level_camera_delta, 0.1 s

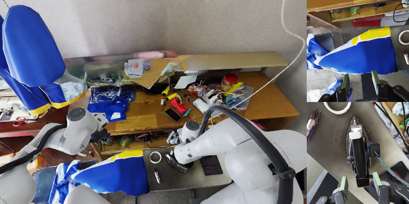R 186 1011 438, 0 100 0, 47 1 89, 53. L -307 822 432, -1 99 17, 100 -1 7, 48. Camera 1079, -1 75 67, 100 1 0

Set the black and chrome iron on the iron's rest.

R501509501500500500501 L500500500500500500501
